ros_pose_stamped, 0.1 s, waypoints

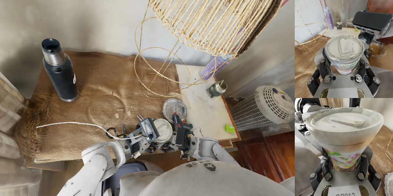R 262 -18 125, 41 90 -14, 91 -41 0, 75. L 264 -31 173, 35 -93 -10, -94 -35 -1, 88. Camera 149 197 701, 41 -32 -85, -14 -95 29
right_pose: {position: {x: 0.2621, y: -0.0185, z: 0.1250}, orientation: {x: -0.635, y: -0.409, z: -0.550, w: 0.355}}
right_gripper: {position: 0.0753}
left_pose: {position: {x: 0.2639, y: -0.0307, z: 0.1733}, orientation: {x: 0.608, y: -0.424, z: 0.553, w: 0.380}}
left_gripper: {position: 0.0881}

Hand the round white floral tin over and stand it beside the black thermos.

right_pose: {position: {x: 0.2619, y: -0.0180, z: 0.1269}, orientation: {x: -0.633, y: -0.409, z: -0.552, w: 0.356}}
right_gripper: {position: 0.0923}
left_pose: {position: {x: 0.2635, y: -0.0314, z: 0.1734}, orientation: {x: 0.609, y: -0.424, z: 0.551, w: 0.382}}
left_gripper: {position: 0.0466}
